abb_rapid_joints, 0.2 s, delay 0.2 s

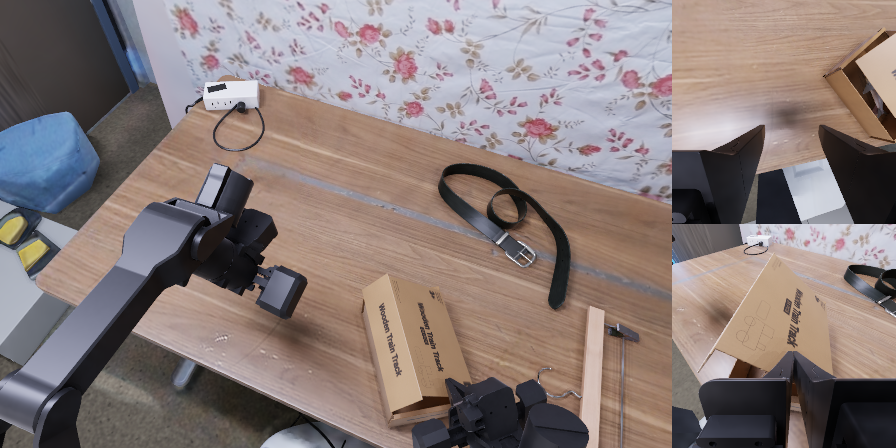R joints 13 82 39 8 -23 -14, 365 -92 126, 65 56 -52, 65 -76 -2, 0. L joints 1 101 93 -63 13 7, 395 217 173, 31 -23 -92, -17 -97 18, 50. Camera 143 13 783, 54 19 -82, 35 -94 1
T_ROB_R: MoveAbsJ [13.2,82.2,39.4,8.4,-23.2,-13.7], vmax, fine, tool0;
T_ROB_R: g_MoveTo 0.0;
T_ROB_L: MoveAbsJ [0.9,100.9,92.5,-63.2,13.4,7.0], vmax, fine, tool0;
T_ROB_L: g_MoveTo 49.6;

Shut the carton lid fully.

T_ROB_R: MoveAbsJ [15.6,85.1,41.3,5.3,-22.9,-15.9], vmax, fine, tool0;
T_ROB_L: g_MoveTo 50.4;
